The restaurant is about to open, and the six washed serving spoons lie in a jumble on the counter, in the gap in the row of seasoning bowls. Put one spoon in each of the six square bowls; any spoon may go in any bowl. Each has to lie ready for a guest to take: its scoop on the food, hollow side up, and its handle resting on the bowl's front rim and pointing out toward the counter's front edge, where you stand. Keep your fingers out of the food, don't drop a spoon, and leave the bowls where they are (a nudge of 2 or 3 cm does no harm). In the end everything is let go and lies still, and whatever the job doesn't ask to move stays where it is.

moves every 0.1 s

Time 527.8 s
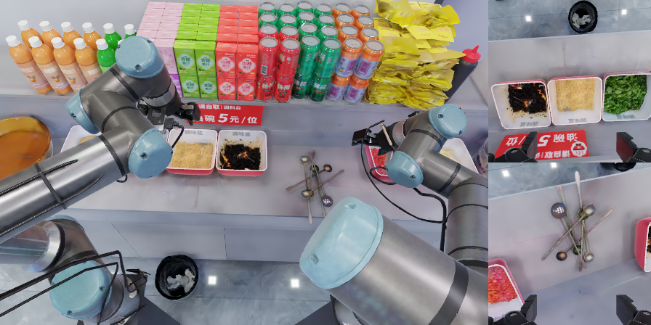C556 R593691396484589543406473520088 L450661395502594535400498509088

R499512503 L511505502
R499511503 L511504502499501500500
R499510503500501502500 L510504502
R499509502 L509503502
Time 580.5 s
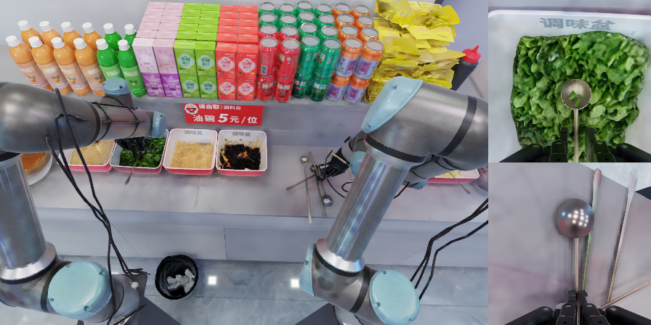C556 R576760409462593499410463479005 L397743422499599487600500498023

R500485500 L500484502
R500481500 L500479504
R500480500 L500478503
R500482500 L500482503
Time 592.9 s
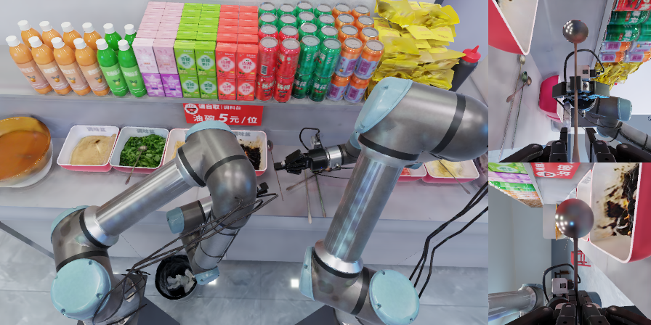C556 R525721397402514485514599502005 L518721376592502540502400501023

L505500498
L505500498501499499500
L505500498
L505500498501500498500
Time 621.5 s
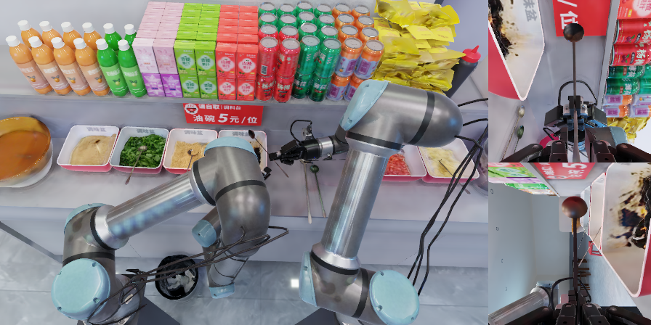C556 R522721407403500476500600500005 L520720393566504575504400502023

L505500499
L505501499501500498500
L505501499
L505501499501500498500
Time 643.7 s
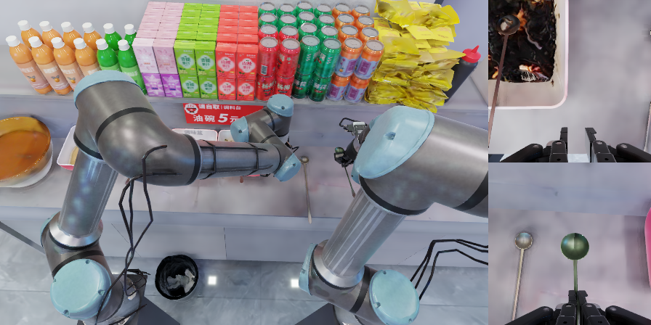C556 R592730407499597525600500504005 L524735398500599488600499498023

R523490504496501500496 L523511499
R524491504496501500496 L523511499503500500500
R524491504496501500496 L523511499503500500500
R524491504497500500496 L523511499503500500500
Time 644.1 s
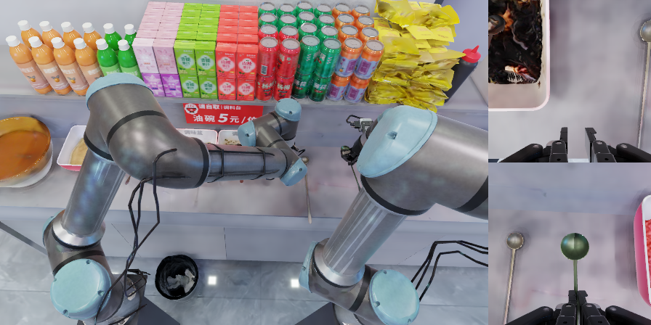C556 R597728408499598522600501503005 L530737397500599490600500498023

R524493505497500499496 L523511499503500500500
R524494505497500499496 L523511499503500500500
R525496505496501499496 L523512499503500500500
R525497505496501500496 L523512499503500500500
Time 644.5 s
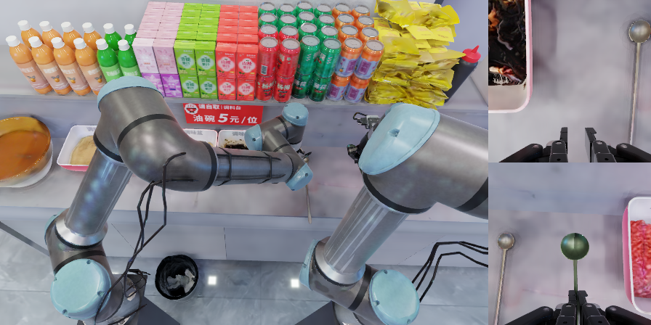C556 R603726409499598519600500503005 L535739397500600492600499498023

R525499504496501500496 L523512499503500500500
R526499504496501500496 L523512499503500500500
R525499504496501500496 L522511499503500500500
R525500504496501500496 L523511499503500501500
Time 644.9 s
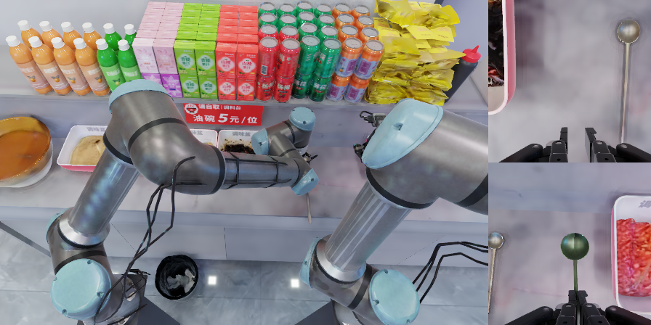C556 R609726409499599516600500502005 L540741397501600495600499498023

R525500504496501500496 L523511499503500501500
R525501504496501500496 L523511499503500501500
R525501505496501500496 L523512499503500500500
R525502505496501500496 L523512499503500500500
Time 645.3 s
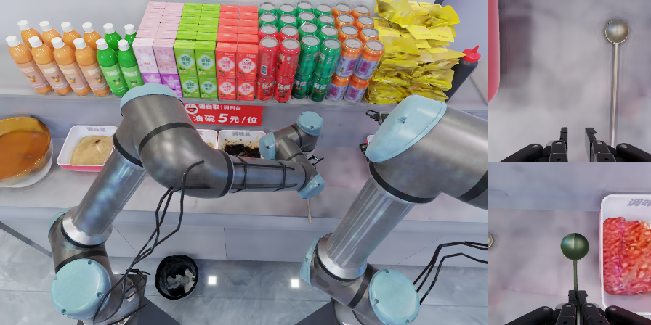C556 R615726410499599513600501501005 L546744397500600498600500498023

R526502505496500500496 L523512499503500500500
R526502504496500500496 L523512499503500500500
R525502504497500500496 L522511499503500500500
R525503504497501500496 L522511499
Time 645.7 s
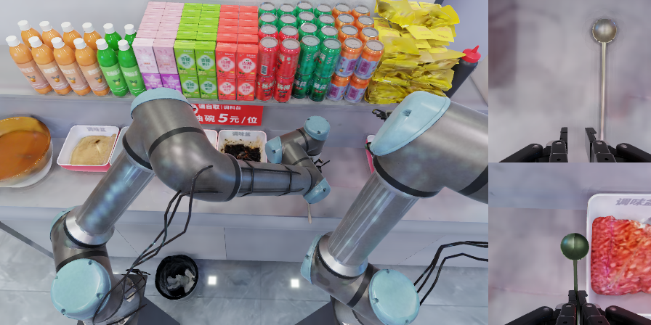C556 R620726411499600510600501501005 L551746396501600500600499498023

R525504504497501500496 L522511499503500500500
R525504504496501499496 L522511499
R525505504496501499496 L522511499
R525505504496501499496 L522511499502500501500
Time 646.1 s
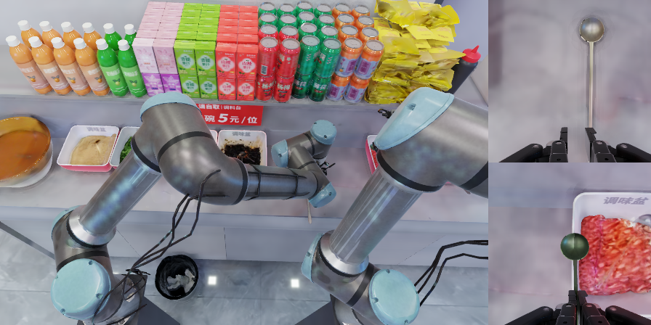C556 R626727412500600507600500500005 L557748396501600502600499498023

R525505504496501500496 L522511499502500501500
R524506504496501500496 L518510498
R524507504496501500496 L515509498
R524508504496501500496 L510507498
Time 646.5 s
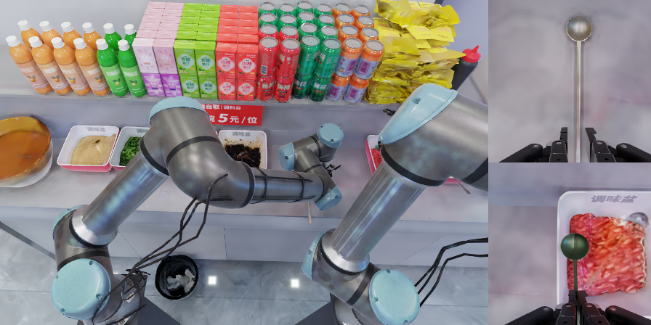C556 R632728413500600504600500499005 L561750396500600504600500498023

R524510504496501500496 L506505499
R524511504496501500496 L503504499
R523512504496500500496 L501503499
R523512504496500500496 L500503499
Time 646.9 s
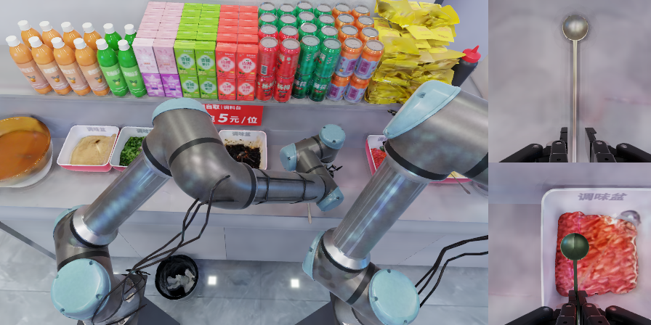C556 R637730413500600500600500499005 L562751396500600504600500498023

R521513504497500500496 L500502499
R520513503497501500496 L500502499
R518514503
R517514503497501499496
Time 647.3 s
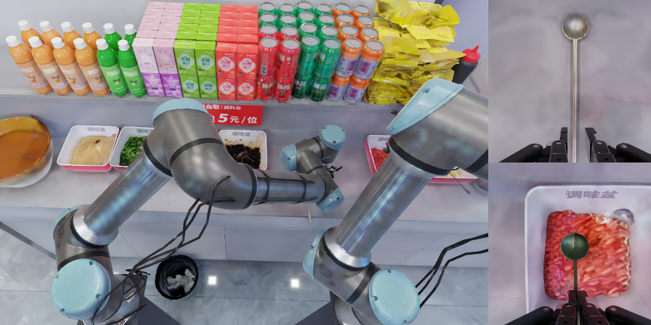C556 R642733414500600498600500498005 L562751396500600504600500498023

R515513502
R514512502
R512511502498500500496
R511510502
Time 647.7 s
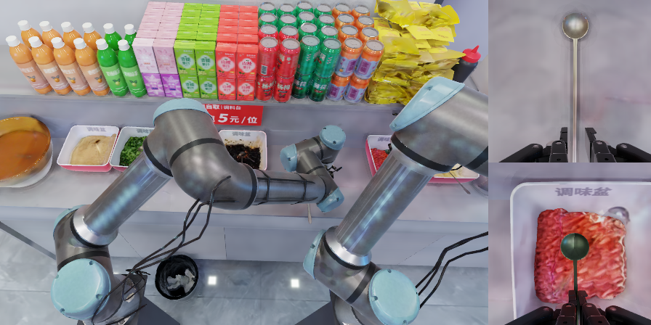C556 R645736414500600496600499498005 L562751395500600504600500498023

R510509502498500500496
R509508501
R507508501
R506508501
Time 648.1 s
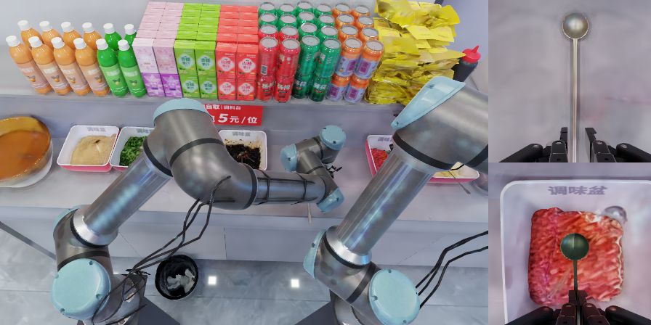C556 R647737415500600495600499498005 L562751395500600504600500498023

R505508501
R505508501
R505507501
R504507501
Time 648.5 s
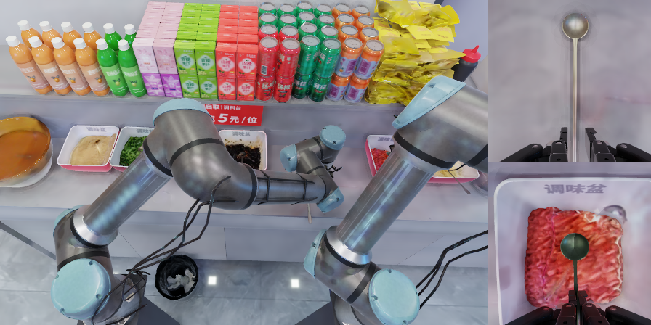C556 R648739415500600495600500498005 L562751395500600504600500498023

R504506501
R504506501
R503505501
R503505501
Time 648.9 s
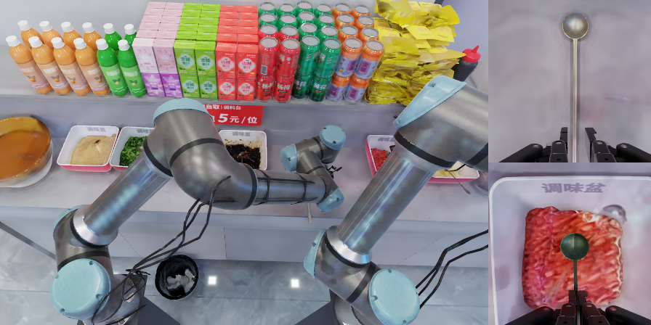C556 R648740415500600495600500498005 L562751395500600504600500498023

R502505500
R502506500
R502506500
R501506500
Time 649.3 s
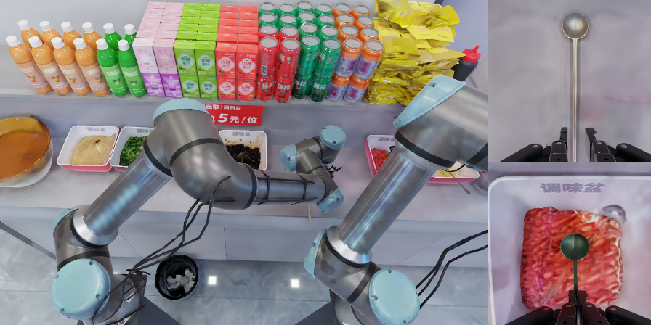C556 R649741415501600495600499498005 L562751395500600504600500498023

R501506500
R501506500
R501505499
R501505499
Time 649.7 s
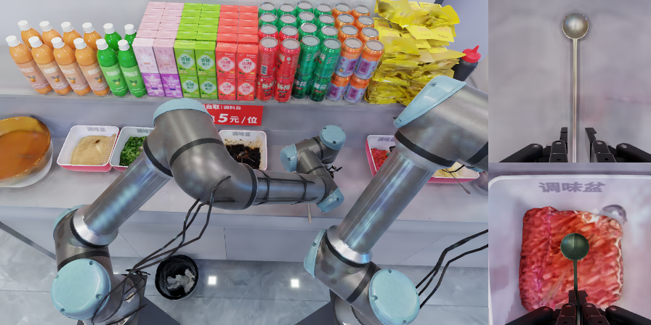C556 R649742415501600495600499498005 L562751395500600504600500498023

R501504499
R500504499
R500503499
R500503499
R500503500
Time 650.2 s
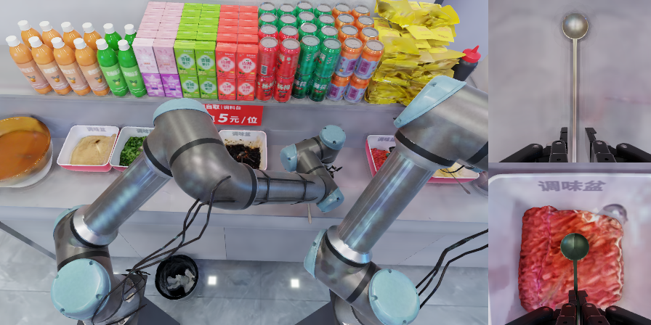C556 R649742415501600495600499498005 L562751395500600504600500498023

R500502500
hold
hold
hold
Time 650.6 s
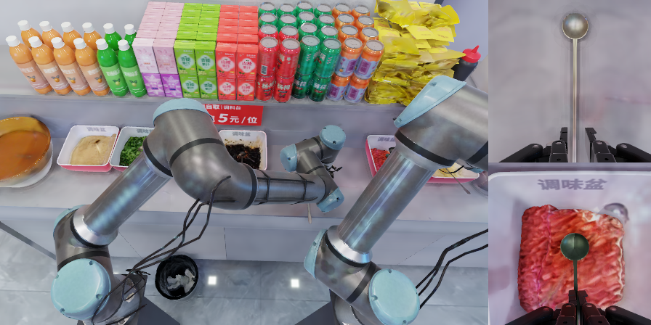C556 R649743415500600494600500498005 L562751396500600504600500498023

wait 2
L500501500
L500502500
L500508501
L500514501
L500520501
L499521500
L499522500
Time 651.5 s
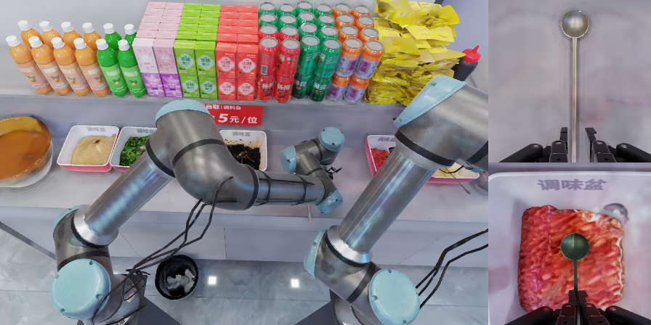C556 R649743415500600494600500498005 L563754396500600504600500498023

L499524500
L499521500
R500501500 L499519500
R500502500 L499517500
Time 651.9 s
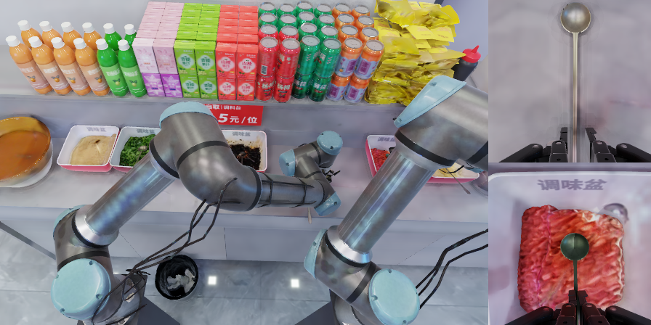C556 R649743415500600494600500498005 L563758396500600504600500498023

R501504501499500500496 L499514500
R501505502498501500496 L499512500
R500506502 L499510500
R499507501 L499509500
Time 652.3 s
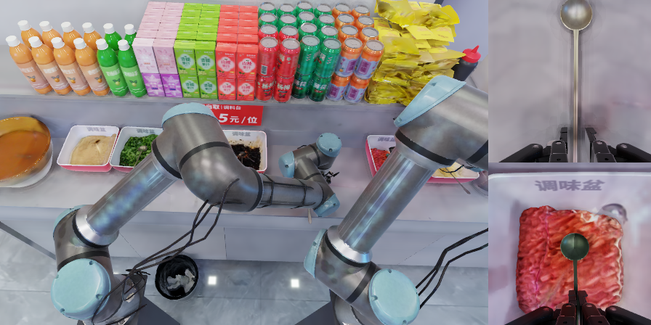C556 R649743415501600494600499497005 L563761396500600504600500498023

R499507500 L499507500
R499506500 L499506500
R499505500 L499505500
R499504500 L499504500
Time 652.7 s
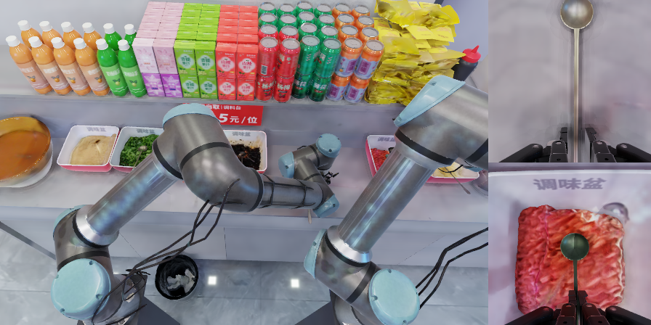C556 R649744415500600493600499497005 L562762396500600504600500498023

R499503500499499500519 L500503500500501500477
R499503500499499500519 L500502500500501500477
R500502500500500500519 L500501500500501500477
R500502500500500500519
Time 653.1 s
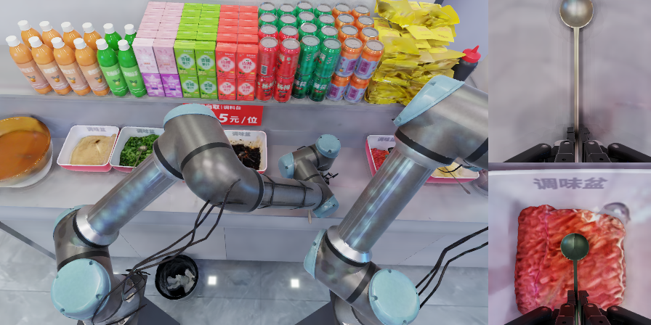C556 R649745415500600493600499497016 L562763396500600504600500497007

R500501500500500500516 L500500499500500500491
L500499499500500500494
L500499499500500500494
L500499499500500500494
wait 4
R500498500
R500498500 L500498500
R500493500 L500493500
R500488500 L500489500
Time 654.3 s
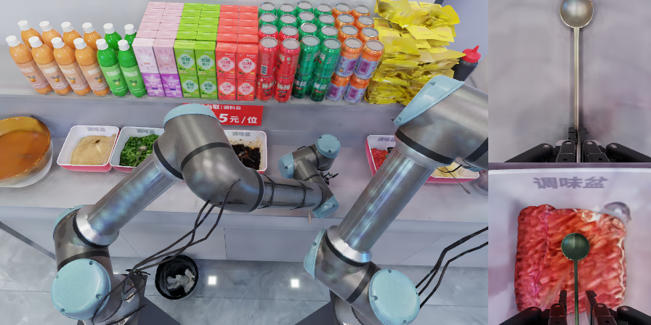C556 R649745415500600492600499497024 L562763396500600504600500497006

R500483499 L500484500
R500479498 L501479500
R500476497 L501476500
R501476496 L501475500
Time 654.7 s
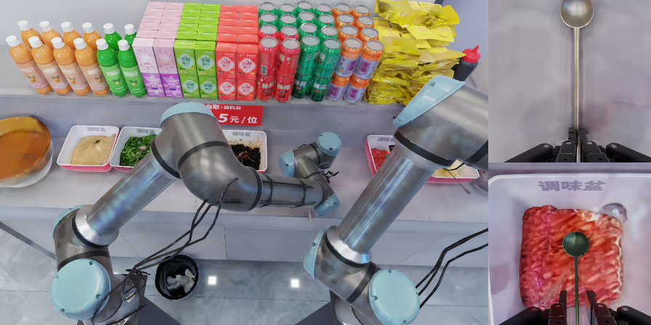C556 R649741415500600492600499497024 L562759396500600504600500497006

R501476494500500500540 L501475500
R502476492500500500540 L501475500
R502479492500500500540 L501480500
R501483492500500500540 L501484500
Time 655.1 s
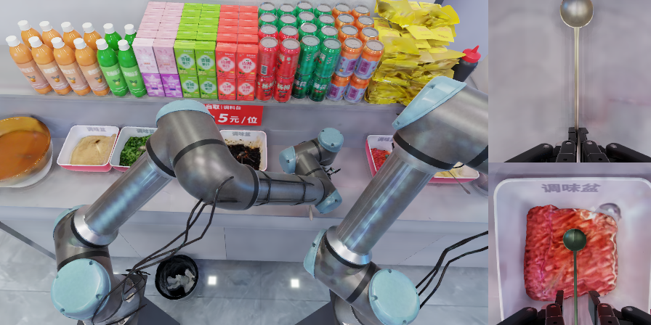C556 R649735414500600492600499497039 L562754396500600504600500497006

R501487493500500500540 L502488501
R501489494500500500540 L502490501
R501491494500500500526 L502491501
R501492495500500500525 L502492501
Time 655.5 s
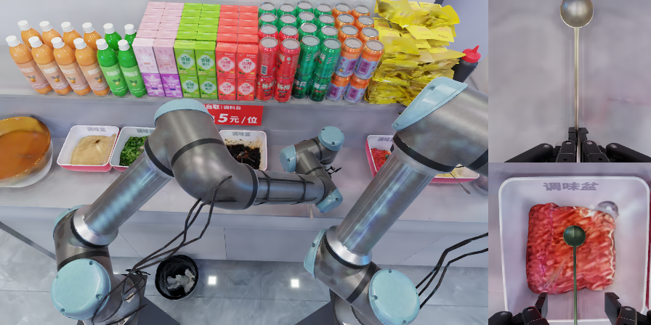C556 R649732412500600492600499498072 L562753396500600504600501497006

R501493495500500500522 L502493501
R500494496500500500511 L502494501
R500494496 L502495501
R500495497 L502495500
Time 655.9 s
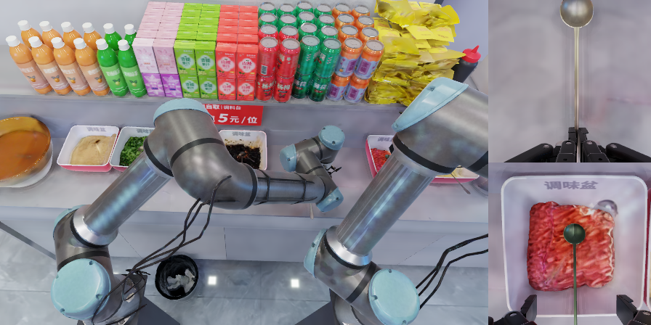C556 R649731411500600492600500498088 L562752396500600504600500497006

R501495497 L501497500
R501495497 L501498500
R501495497
R501495497
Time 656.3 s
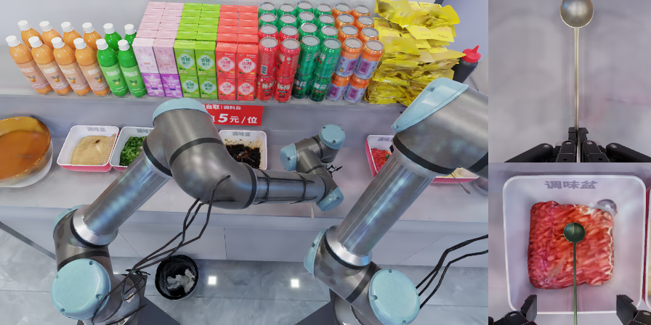C556 R649730411500600492600500498088 L562751396500600504600500497006

R501495497
R501496497
R501496497
R501497497
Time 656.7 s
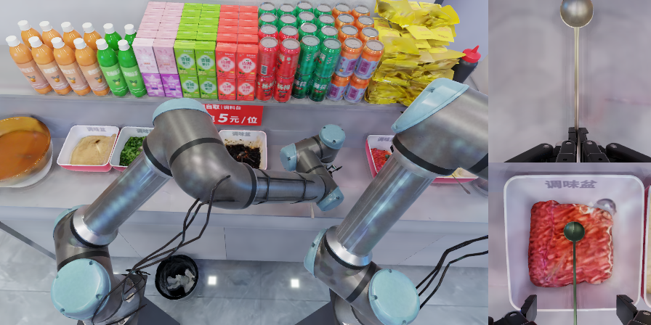C556 R649729410500600492600500498088 L562751396500600504600500497006

R501496497
R501496497
R501496498
R501497498
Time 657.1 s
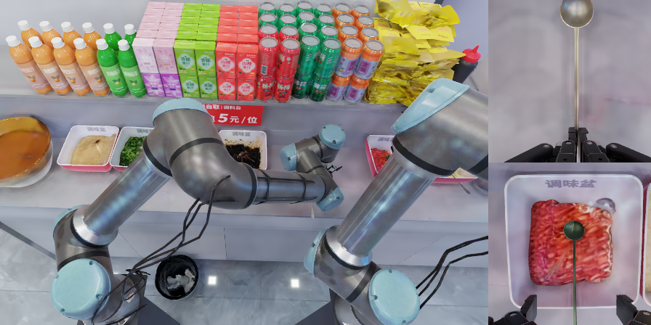C556 R649729410500600492600500498088 L562751396500600504600500497006

R500498499
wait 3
L497499500
L494498500
L489494500
L485491500
L482486501
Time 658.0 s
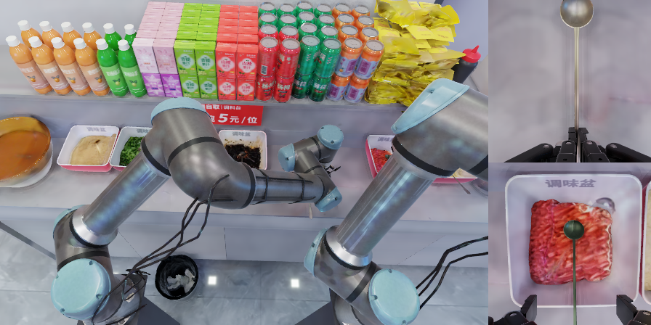C556 R649728410500600492600499498088 L560751396500600504600500497006

L480485501
L479485501499499499494
L479485502
L479485501
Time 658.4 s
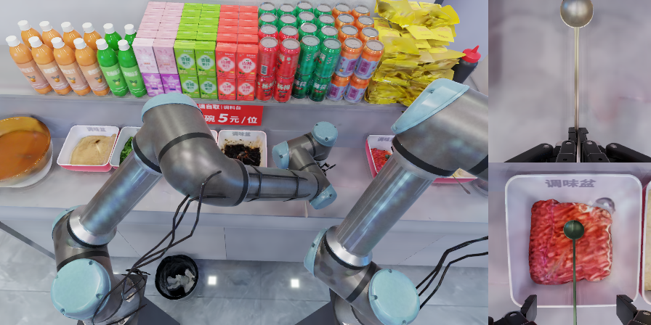C556 R649728410500600492600499498088 L555748396500600503600500497006

L479485501
L479484501499500500494
L479484501
L479484501
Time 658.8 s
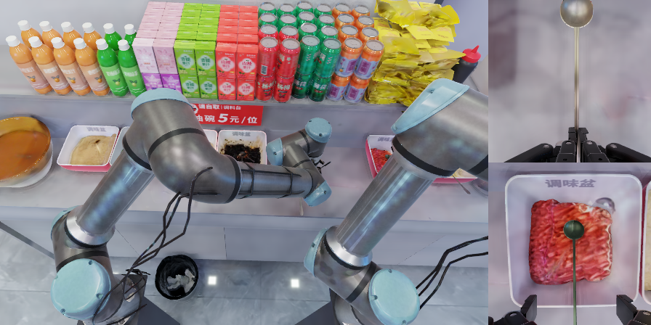C556 R649728410500600492600499498088 L550745396500600502600500497006

L478485501
L478485501499500500494
L478485501
L478485501
